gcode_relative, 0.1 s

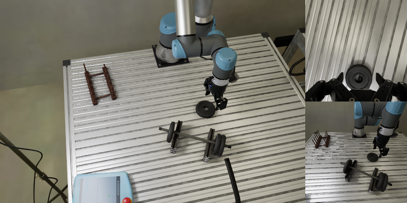R 378 102 52, 0 0 -100, 98 19 0, 88. Camera 997 -316 1126, -53 12 -84, 22 98 0

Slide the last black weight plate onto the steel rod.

G91 G1 X-0.3 Y2.0 Z-5.6 A0.0 B0.0 C0.0 S87.6
